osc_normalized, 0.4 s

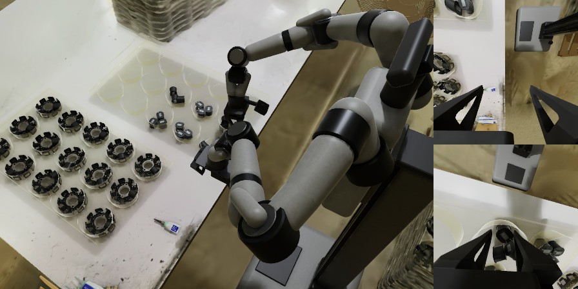R 398 -121 23, -14 12 -98, -20 97 14, 42. L 312 182 160, 2 0 -100, -100 0 -2, 89. Camera 42 666 1110, 28 -50 -82, -87 -49 0

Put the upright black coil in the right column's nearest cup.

[-0.002, 0.003, 0.000, 0.000, 0.000, 0.000, 1.00, 0.000, 0.000, 0.000, 0.000, 0.000, 0.000, -0.98]
